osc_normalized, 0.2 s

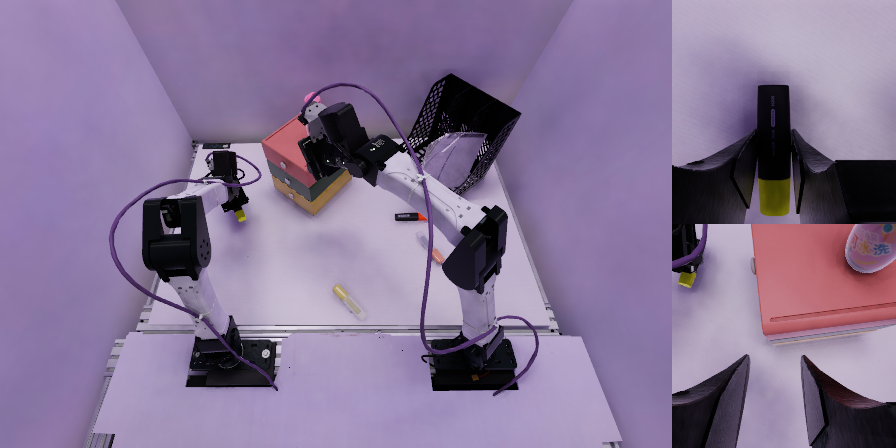R 414 86 271, 62 57 -53, 67 -74 0, 42. L 451 366 49, 53 31 -79, 48 -88 -2, 27. Camera -127 20 854, 52 2 -85, 0 -100 -2

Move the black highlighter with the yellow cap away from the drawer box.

[0.000, 0.000, 0.000, 0.000, 0.000, 0.000, -0.03, 0.007, 0.008, 0.029, -0.005, -0.002, 0.006, 1.00]
